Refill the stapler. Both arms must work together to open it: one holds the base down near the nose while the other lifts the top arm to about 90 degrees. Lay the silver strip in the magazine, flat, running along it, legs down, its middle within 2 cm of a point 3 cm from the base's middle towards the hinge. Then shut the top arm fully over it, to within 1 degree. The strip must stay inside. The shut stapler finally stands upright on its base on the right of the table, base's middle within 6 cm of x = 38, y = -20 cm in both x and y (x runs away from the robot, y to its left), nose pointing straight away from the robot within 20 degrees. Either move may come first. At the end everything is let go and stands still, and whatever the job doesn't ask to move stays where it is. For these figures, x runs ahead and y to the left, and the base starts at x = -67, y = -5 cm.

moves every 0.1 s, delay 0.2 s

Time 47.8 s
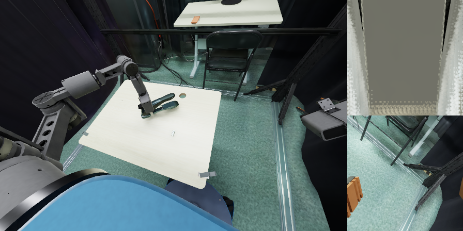C556 R619608322514548587586450514068 L446643355497600497463501593049 E527560

L531499474500489500490
L529499473501488500490
L528500472501488501490
L526500472501489501490
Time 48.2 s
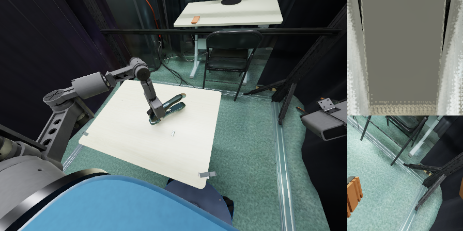C556 R619608322514548587586450514068 L458643346497600497448501586049 E527560

L525499471501489500490
L524498471500489500490
L522498471500489500490
L520499471501489500490
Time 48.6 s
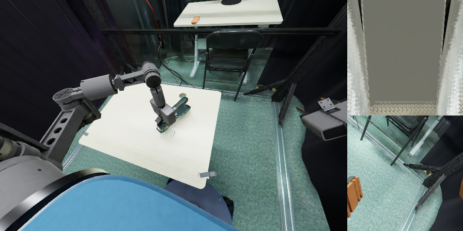C556 R619608322514548587586450514068 L470643333497600497432500574049 E527560

L518498472501490500490
L517498472501490500490
L515498473501490499490
L513498474501491499490
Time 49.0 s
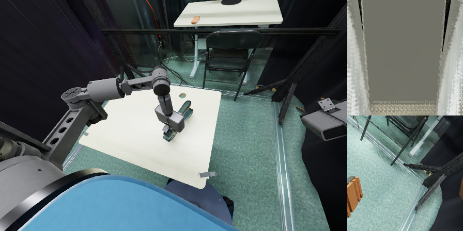C556 R619608322514548587586450514068 L479642320497600498419499558049 E527560

L512498475500492500490
L511498476500492500490
L509498478501492500490
L508498480501493499490
